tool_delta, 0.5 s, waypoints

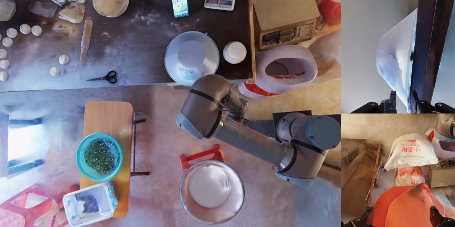R 1057 403 269, -5 88 47, -100 -1 -8, 87. L 8 1089 173, -51 -30 80, -4 94 33, 26. Camera 1092, -11 99 4, 99 11 0

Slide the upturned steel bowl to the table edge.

R500500500500500500501 L505506514500500500499
